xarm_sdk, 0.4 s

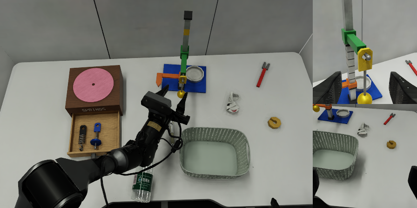R 99 -294 250, 88 8 -47, 10 -99 3, 100. L 418 -39 205, 87 -48 -11, -48 -88 0, 51. Camera 11 6 880, 48 2 -88, -2 -100 -3
right.set_servo_cartesian([98.9, -294.1, 250.2, 176.4, -61.6, 9.1])
right.set_gripper_position(850)
left.set_servo_cartesian([418.1, -39.1, 205.1, 179.9, -83.9, -28.4])
left.set_gripper_position(437)

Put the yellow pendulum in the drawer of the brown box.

right.set_servo_cartesian([98.9, -294.2, 250.3, 176.4, -61.6, 9.2])
left.set_servo_cartesian([448.1, -56.5, 204.7, 179.9, -84.1, -28.3])
left.set_gripper_position(442)
